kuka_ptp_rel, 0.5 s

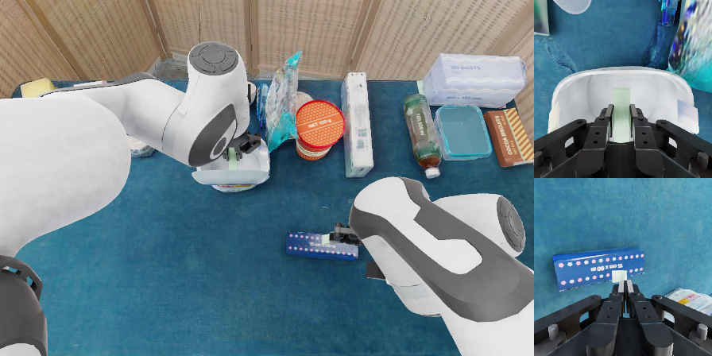R joints -23 -5 33 -155 61 146 92, 399 -124 129, 8 48 -88, -2 88 48, 2. L joints 6 23 -20 -120 13 142 -74, 571 115 106, 2 0 -100, 11 -99 0, 16. Camera 237 9 835, 36 3 -93, 10 -99 1

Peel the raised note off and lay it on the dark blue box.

R: PTP_REL {A1 1.05, A2 4.12, A3 0.39, A4 0.26, A5 3.31, A6 4.28, A7 -2.43}
R: GRIP(0.3)
L: PTP_REL {A1 -1.74, A2 4.29, A3 2.16, A4 0.25, A5 2.04, A6 3.95, A7 -1.45}
L: GRIP(0.4)
